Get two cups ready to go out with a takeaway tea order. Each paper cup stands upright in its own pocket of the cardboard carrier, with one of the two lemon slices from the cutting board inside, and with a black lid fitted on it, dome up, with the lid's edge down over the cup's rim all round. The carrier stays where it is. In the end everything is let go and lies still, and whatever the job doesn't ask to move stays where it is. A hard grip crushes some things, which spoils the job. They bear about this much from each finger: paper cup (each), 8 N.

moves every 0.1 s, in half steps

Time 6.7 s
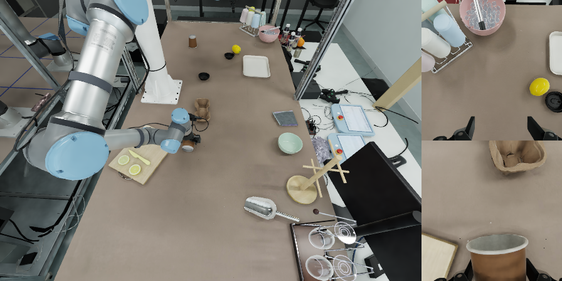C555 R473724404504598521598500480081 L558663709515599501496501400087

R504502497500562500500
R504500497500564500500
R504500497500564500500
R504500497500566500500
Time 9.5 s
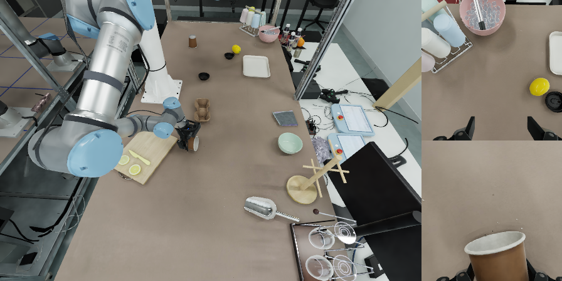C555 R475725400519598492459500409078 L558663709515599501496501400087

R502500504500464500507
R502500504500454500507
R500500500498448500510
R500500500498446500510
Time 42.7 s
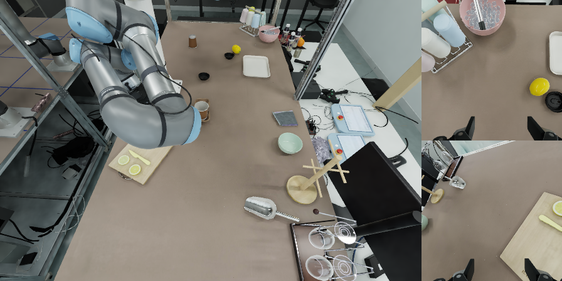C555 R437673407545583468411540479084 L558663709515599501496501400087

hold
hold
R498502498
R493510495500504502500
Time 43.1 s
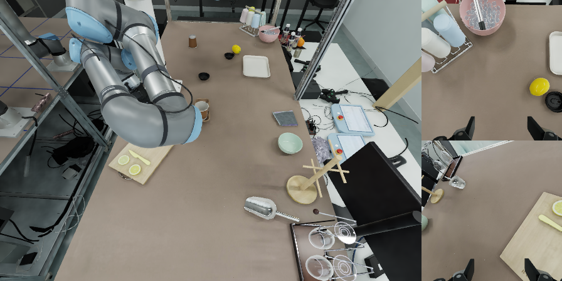C555 R437673407544584468410540479084 L558663709515599501496501400087

R483520488500508502500
R472534481502516504500
R459550471503522506500
R448564462505528509500
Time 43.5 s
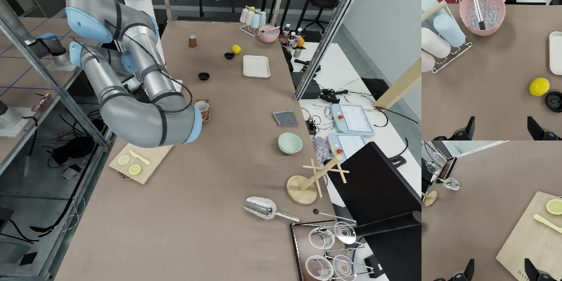C555 R434677405541585466409538485084 L558663709515599501496501400087

R437576452505534511500
R430586443507538513500
R425594437506542515500
R422598428508546517500
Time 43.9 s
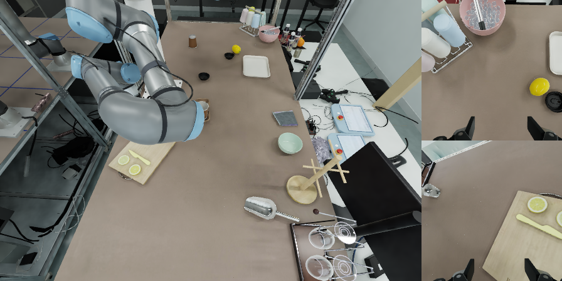C555 R426686399531588463406533500084 L558663709515599501496501400087

R423602422508548517500
R423602416508550519500
R426598411508550521500
R431592407508550521500
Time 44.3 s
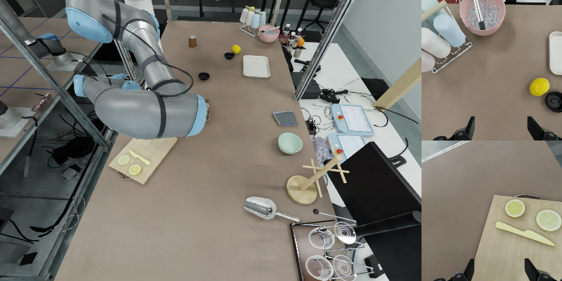C555 R416698389516591461405525520084 L558663709515599501496501400087

R437586404507550523500
R443576403509550523500
R451566403509548523500
R457554406508544521500
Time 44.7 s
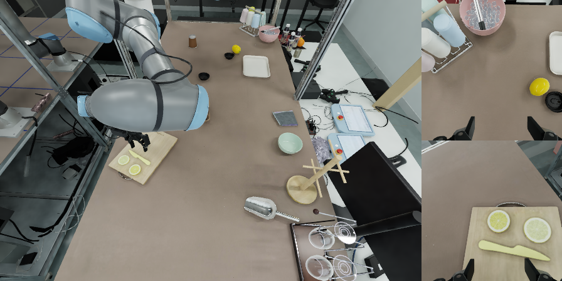C555 R409708378499593463410515541084 L558663709515599501496501400087

R465542409508542521500
R472532414508538521500
R477522421506534519500
R484516430506530517500
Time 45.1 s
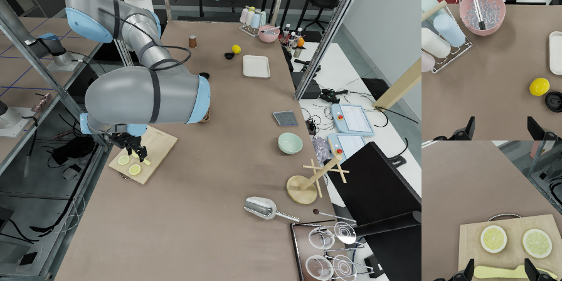C555 R405712368485593467417506555084 L558663709515599501496501400087

R487508438504524515500
R492506451505520511500
R494502463503514508500
R499502476502508504500
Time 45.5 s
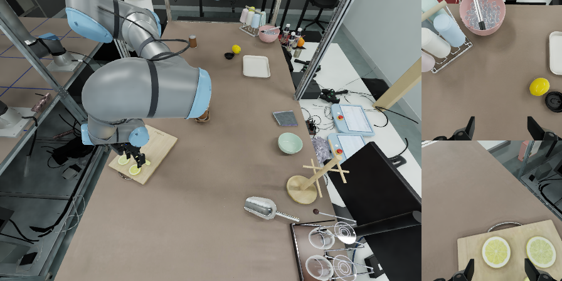C555 R404713362477593471422501562084 L558663709515599501496501400087

R500502486
R501502492
R501502494
R500502496
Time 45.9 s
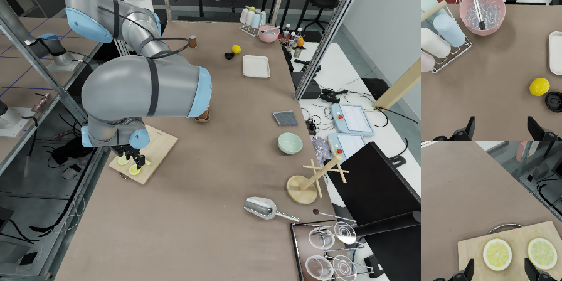C555 R404713361476593471423500563084 L558663709515599501496501400087

hold
hold
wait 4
L492510497
L473536491504502502500
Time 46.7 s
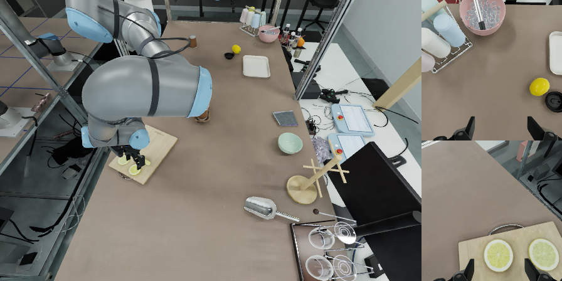C555 R404713360477593471423500563084 L558663709515599501496501400087

L440572481507506505500
L401610470513508508500
L358640461517512508500
L318656454521516509500
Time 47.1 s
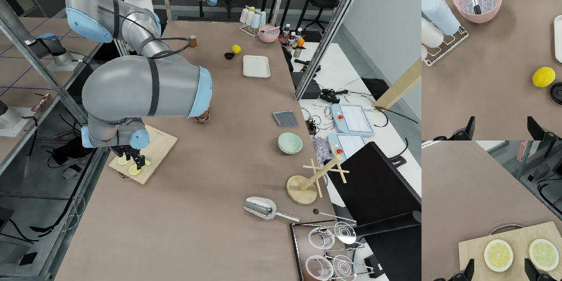C555 R404713360477593471423500563084 L548675706512599505493506400087

L284652452521520507500
L325612463515516506500
L311592463514518504500
L303566462510518501500
